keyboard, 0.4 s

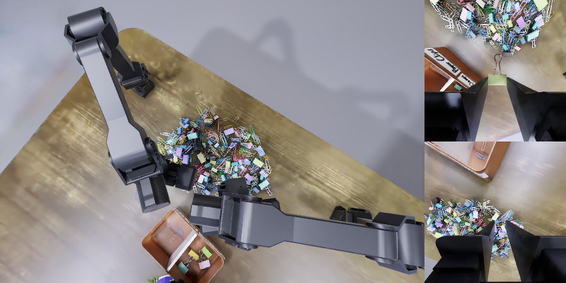R -128 657 38, 9 99 -11, -96 11 24, 19. L 65 623 -75, 2 99 -14, 99 0 13, 29. Camera 772, 0 98 20, 100 0 0

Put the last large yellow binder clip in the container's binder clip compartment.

R> d57 f16 w73 i2 q16 j3 L> a58 s90 k3 e21 l4 x6
